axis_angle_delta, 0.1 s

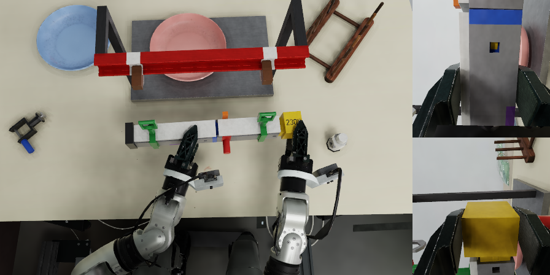R 363 -202 132, 99 -14 0, 0 2 -100, 44. L 350 8 129, 95 -30 2, 2 -2 -100, 41. Camera 136 -21 830, 28 1 -96, 2 -100 0

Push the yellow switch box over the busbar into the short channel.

right position: -0.1 0.5 0.1; rotation: -0.95 0.05 0.32 0.5; gripper: 0.0
left position: 0.0 0.0 0.0; rotation: -0.31 -0.47 0.83 0.1; gripper: 0.0
